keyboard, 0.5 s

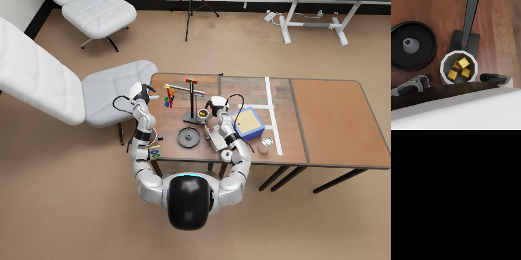R 65 978 648, -56 83 3, 5 -1 100, 72, tips -20 91 174, -20 178 178, -20 111 95, -39 113 88, -57 125 83. L -192 839 675, 62 64 45, -55 -5 83, 22, tips 5 118 169, 5 152 171, 13 112 98, 34 115 95, 53 125 92. Camera 1067, 0 87 49, 100 0 0

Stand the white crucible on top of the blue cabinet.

R> a10 f14 w2 z8 thumb 0 -1 0 L> z3
